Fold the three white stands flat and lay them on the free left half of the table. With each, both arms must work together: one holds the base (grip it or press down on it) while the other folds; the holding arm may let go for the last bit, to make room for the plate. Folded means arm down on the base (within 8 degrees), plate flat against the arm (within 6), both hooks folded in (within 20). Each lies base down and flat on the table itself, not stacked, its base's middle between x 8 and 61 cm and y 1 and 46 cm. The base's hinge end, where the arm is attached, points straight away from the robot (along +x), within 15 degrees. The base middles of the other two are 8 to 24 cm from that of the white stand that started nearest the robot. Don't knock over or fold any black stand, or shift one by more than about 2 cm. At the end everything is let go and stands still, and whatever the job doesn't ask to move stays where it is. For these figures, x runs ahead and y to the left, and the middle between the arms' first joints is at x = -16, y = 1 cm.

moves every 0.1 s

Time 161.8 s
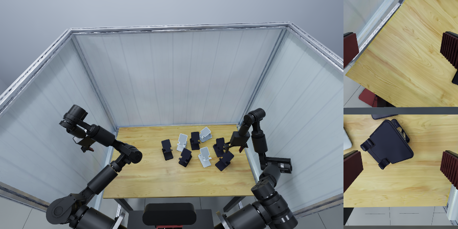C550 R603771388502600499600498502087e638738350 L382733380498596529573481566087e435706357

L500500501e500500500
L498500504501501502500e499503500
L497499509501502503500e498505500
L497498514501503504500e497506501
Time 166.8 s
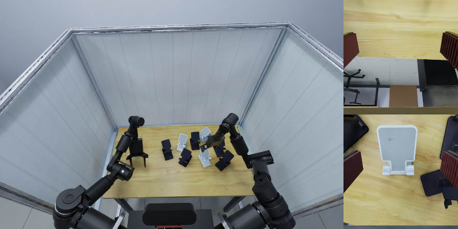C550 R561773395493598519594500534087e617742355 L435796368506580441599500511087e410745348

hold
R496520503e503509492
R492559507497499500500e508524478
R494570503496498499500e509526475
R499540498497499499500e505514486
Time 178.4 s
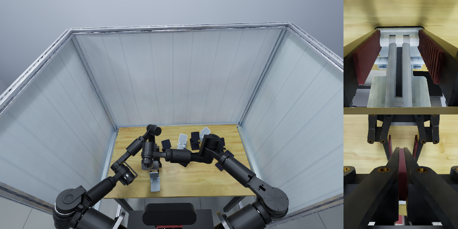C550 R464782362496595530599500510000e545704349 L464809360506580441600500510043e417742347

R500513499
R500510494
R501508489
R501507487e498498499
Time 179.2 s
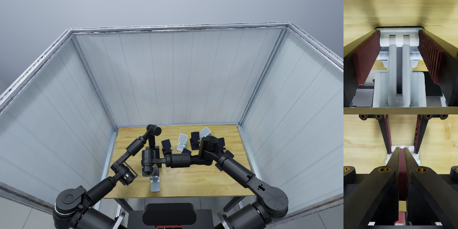C550 R464789355497595530600501509000e544707348 L464809360506580441600500510043e417742347

R501508487
R501507487
R501507487
R501510489
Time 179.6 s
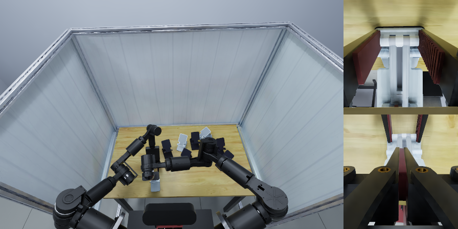C550 R464792350496595531600501510000e544709347 L464809360506580441600500510043e417742347

R501513492e498500498
R501514493e498500498
R501513494
R501513493
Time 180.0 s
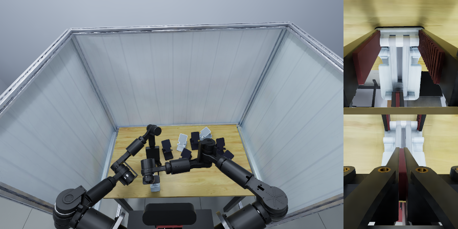C550 R465797346496595530599500510000e543710346 L464809360506580441600500510043e417742347

R501514493
R501514493
R501510495
R501510497
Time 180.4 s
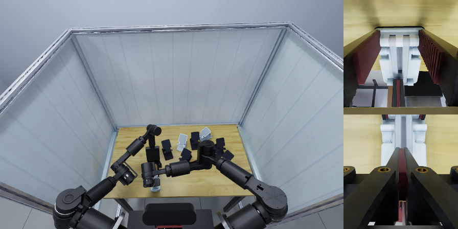C550 R465801344496595530599500510000e543713345 L464809360506580441600500510043e417742347

R500512498
R500508498
R500503499
R500484500
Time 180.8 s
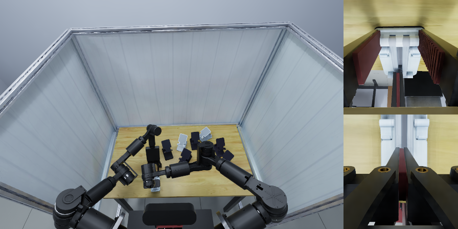C550 R465804344497595530599500510000e543714345 L464809360506580441600500510043e417742347

R501466500e497477505
R511458505500500500540e507474514
R523457511501500500540
R528459515501501500540
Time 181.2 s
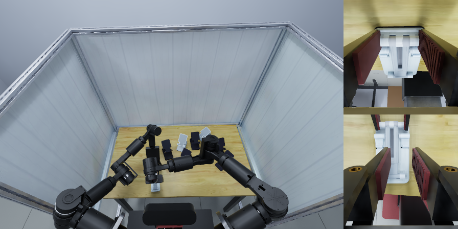C550 R472788346497595530600500510033e547705351 L464809360506580441600500510043e417742347

R528459514500500500540
R528459514500500500540
R528459514500500500529
R516475509500500500513
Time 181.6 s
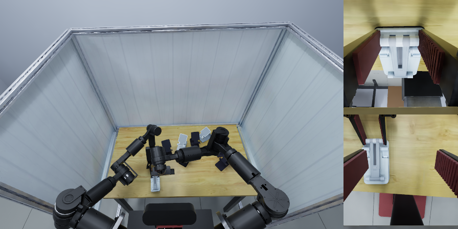C550 R482773352497595530600500510078e555698358 L464809360506580441600500510043e417742347

R504493503
hold
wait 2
L491488500
L482475500
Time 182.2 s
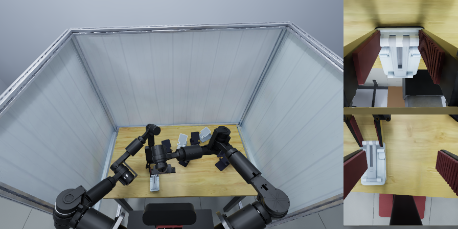C550 R483771352497595531600500509079e556697359 L463808360505581441600501510043e416742347

L479471500
L479471501
L487483501
L496495500e492499503
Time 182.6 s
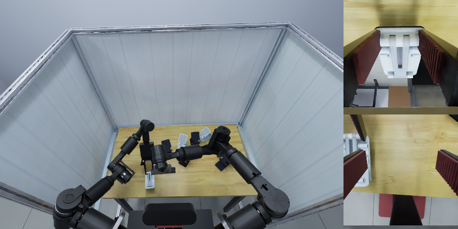C550 R483771352497595531600500509079e556697359 L455797361506581441600500510043e411743348

Le495499502
hold
hold
L496502502e499502499
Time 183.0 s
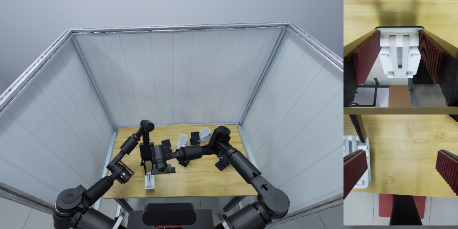C550 R483771352497595531600500509079e556697359 L456797360506581441600500509043e410743348

L485506506501501500490e496506497
L471511511502502499490e492511494
L457515512502502499490e488516491
L447518510e486518489
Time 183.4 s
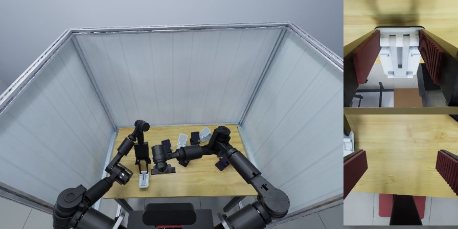C550 R483771352497595531600500509079e556697359 L445801364505582443600498506043e408747346

L443518505500500501490e486518488
L442517499e486518487
L447514494498499502490e488516488
L458510492497499502490e491512491
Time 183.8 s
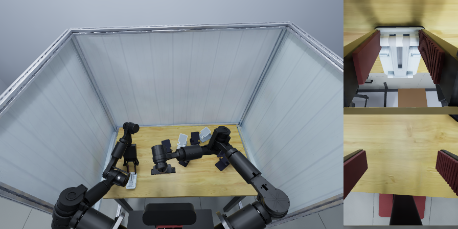C550 R483771352497595531600500509079e556697359 L422808364504582442600499505043e402754341

L475506493e495507494
L490503497e498503497
L498501499
hold
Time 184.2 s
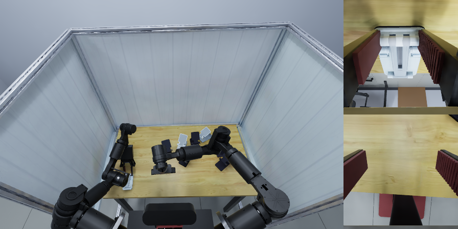C550 R483771352497595531600500509079e556697359 L415809362503581441600500506043e401755340

hold
hold
L500500500500500500520
L500500500500500500520
L500500500500500500517
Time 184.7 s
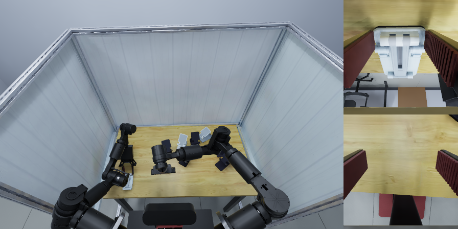C550 R483771352497595531600500509079e556697359 L415809362503581441600500506059e401755340

L500500500500500500505
hold
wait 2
L500489508
L500477516
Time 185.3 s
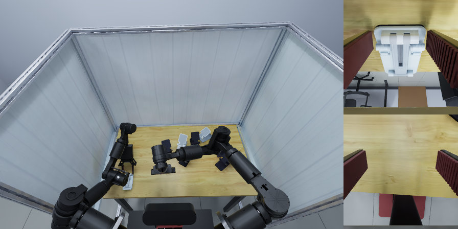C550 R483771352497595531600500509079e556697359 L415807364503581441600500506061e401754342

L499472521
L499472521
L500483513
L500494505e495494505
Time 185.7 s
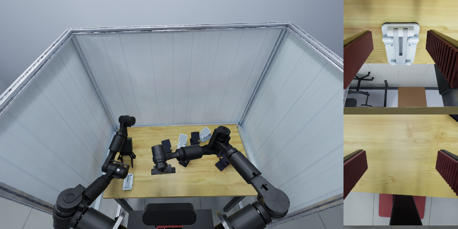C550 R483771352497595531600500509079e556697359 L415798370503581441600500506061e401747348

Le495499501
hold
hold
hold
R502501509500502500500e504499503
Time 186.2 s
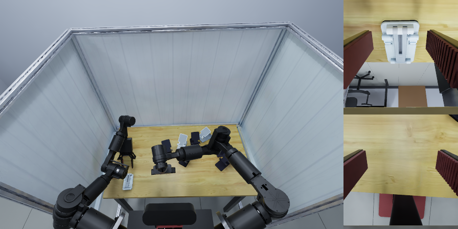C550 R483771352497595530600500509079e557696359 L415798370503581441600500505061e401746349

R509504534500506499500e513495508
R519507566499511498500e524490513
R532507594499516498500e534486517
R545505609500519500500e539484517
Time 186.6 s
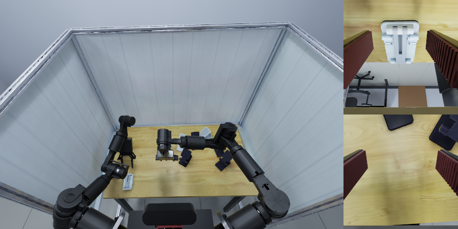C550 R489774375503596529600497497079e564694363 L415798370503581441600500505061e401746349

R558501615501521501500e542484515
R565497606501520501500e539484512
R560495585501517501500e531487508
R541495553502511501500e520492504
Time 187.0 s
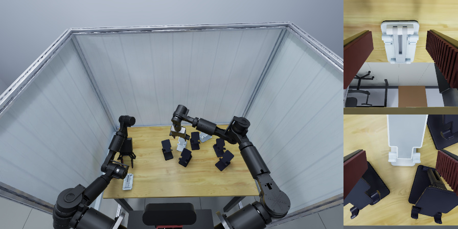C550 R514774420510595529595499469079e579687369 L415798370503581441600500505061e401746349

R518497521501504501500e510496502
R504499504
hold
hold
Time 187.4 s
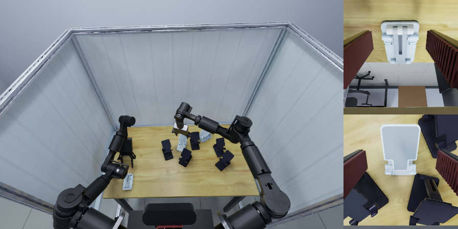C550 R516773423510595529595500468079e581688369 L415798370503581441600500505061e401746349

hold
R500521506e497511500
R503560515e495530500
R507570515e496535499
R506541506e498520499
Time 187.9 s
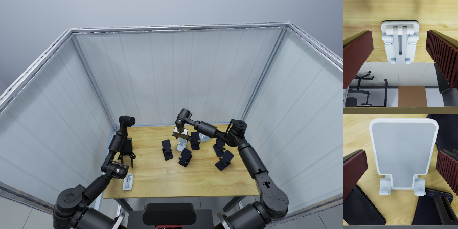C550 R517793428510595529595500468079e580695369 L415798370503581441600500505061e401746349

R503512500
hold
hold
hold
hold
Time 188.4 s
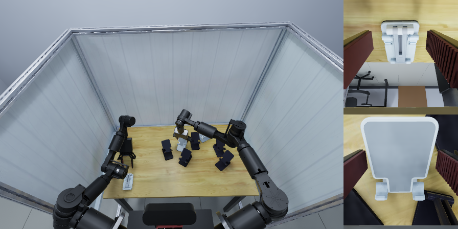C550 R518794428510595529595499468079e580697369 L415798370503581441600500505061e401746349

R500500500500500500477
R500500500500500500477
R500500500500500500484
R500500500500500500493
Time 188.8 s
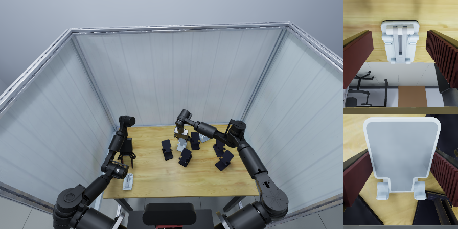C550 R517794428510595529595499468064e580696369 L415798370503581441600500505061e401746349

R500500500500500500493
R500500500500500500493
R500497500
R500494500
R499481500
R500469500
R499456501
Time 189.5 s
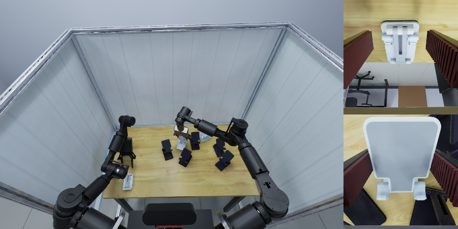C550 R517785428510595529595499468064e580692369 L415798370503581441600500505061e400746349

R499449501
R499445501
R499442501
R495442496
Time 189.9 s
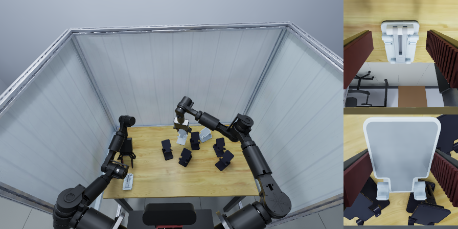C550 R517763428510595529595499469064e580681368 L415798370503581441600500505061e400746349

R492444491
R494467494
R497489499
hold
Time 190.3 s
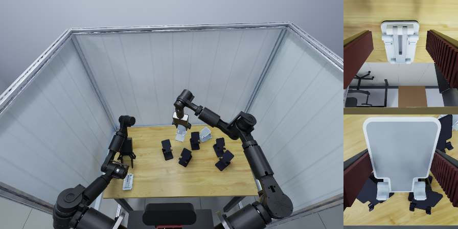C550 R514750426509595529595501469064e578675367 L415798370503581441600500505061e400746349

hold
hold
R488507487500497499490e493506499
R457522453499489497490e476521497
R426534413499481496490e457538491
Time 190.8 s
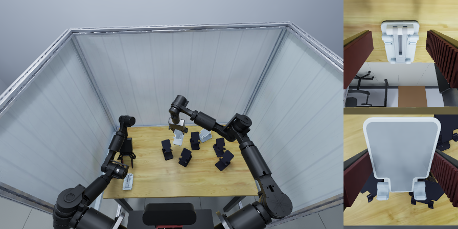C550 R509754419510595530596498473064e574678366 L415798370503581441600500505061e400746349

R415533391500478499490e449547485
R423523393500480503490e454545481
R451512426499487504490e469531485
R478504467499494502490e486514492
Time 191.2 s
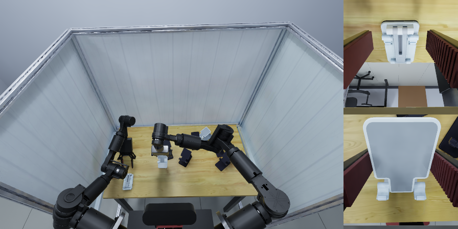C550 R479764377500595531600500500064e557695359 L415798370503581441600500505061e400746349

R495501493
hold
hold
hold
R491521486500498499490e491515493
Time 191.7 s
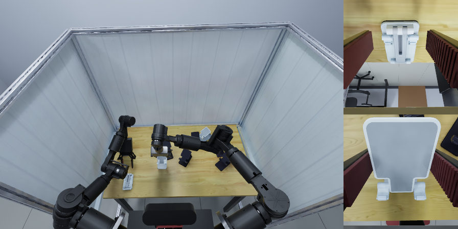C550 R479765376500595531600500500064e555698357 L415798370503581441600500505061e400746349

R471564452500494498490e473546476
R455591418500490499490e461567457
R461573420499491501490e469556459
R481532457499495501490e487526479
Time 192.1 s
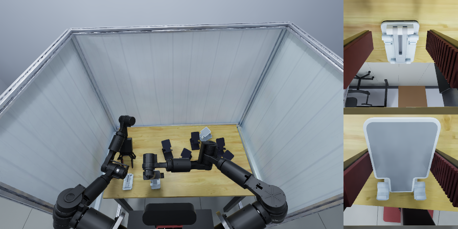C550 R466793350497595530599500511064e544716345 L415798370503581441600500505061e400746349

R495507488
hold
hold
hold
L512501502e504497502
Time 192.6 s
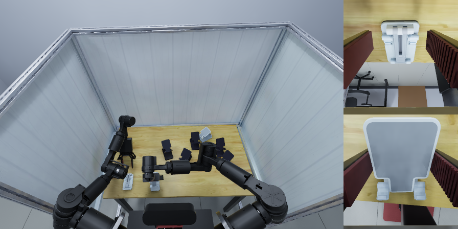C550 R465793349497595530599500511064e544718344 L415798370503581441600500506061e401746349

L541502505501501499500e513490505
L573502504e524482508
L594501496501501499500e533476508
L595499488500498499500e534475506
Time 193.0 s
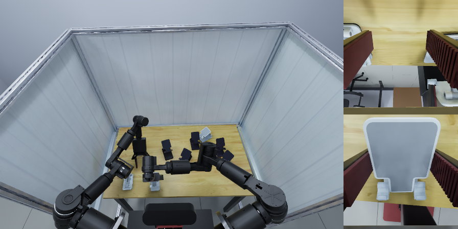C550 R465793349497595530599500511064e544718344 L445799371505581442600500508061e409739352

L580498484499496500500e529477504
L550498487499497501500e520484502
L518499494e509494500
L504500499
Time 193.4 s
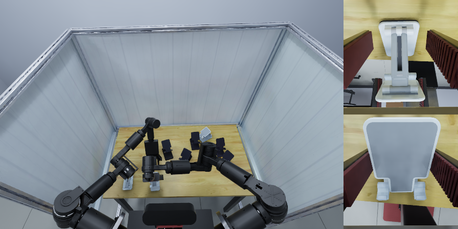C550 R465793349497595530599500511064e544718344 L463798367506581441599500511061e417734353

L501500500
hold
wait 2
L500511496e497508496
L499531486500499500500e493523487
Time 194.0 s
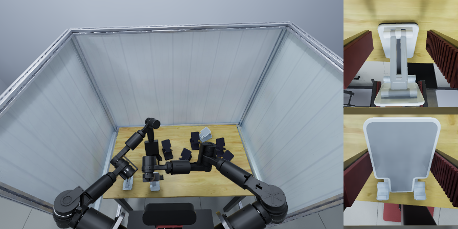C550 R465793349497595530599500511064e544718344 L463801366507581442599500512061e417735352

L498535482e492528484
L499520489e496516490
L500505497
hold
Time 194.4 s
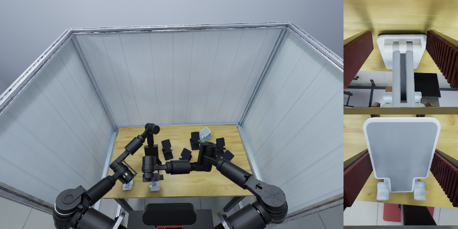C550 R465793349497595530599500511064e544718344 L462809362507581441599501512061e415741348

hold
hold
R500500500500500500515 L500500500500499500474
R500500500500500500515 L500500500500499500474
R500500500500500500513 L500500500500500500482
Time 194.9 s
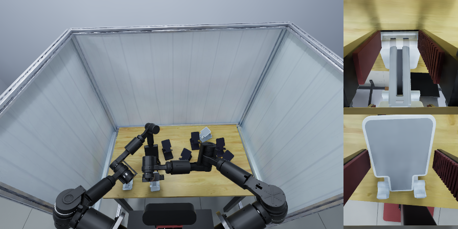C550 R465793349497595531599500511075e544718344 L463808363507581441599501513043e415741348

R500500500500500500505 L500500500500500500493
L500500500500500500493
L500500500500500500493
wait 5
R501493497
R501485494
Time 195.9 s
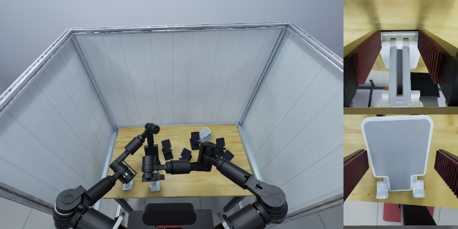C550 R466793349497595531599500511076e544717344 L463808363507581441599501513043e415741348

R500480492
R500478490
R500490491500499500460e499488503
R500503492500498500460e501492503
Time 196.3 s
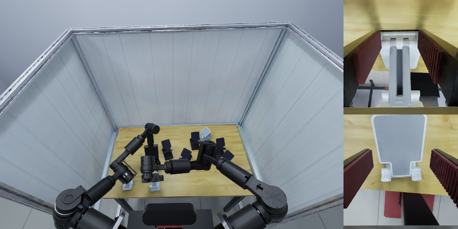C550 R466786345497595530599500512057e542714344 L463808363507581441599501513043e415741348

R501511494500498500460
R501514497500500500460
R500514497500500500472
R501515497500500500486
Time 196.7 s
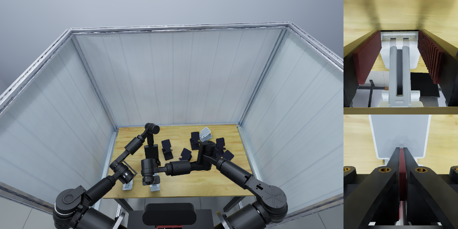C550 R466791344496595531599500512000e543714345 L463808363507581441599501513043e415741348

R501515497e501500501
R500509498e500495502
R500507504
R499508510
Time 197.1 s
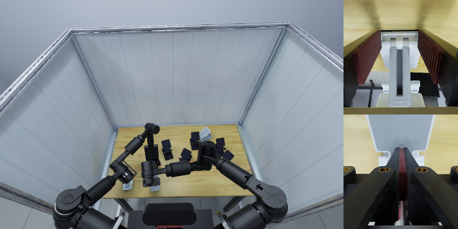C550 R466795343496595530599500513000e543715345 L463808363507581441599501513043e415741348

R499509511
R500506508
R500504509
R499504513
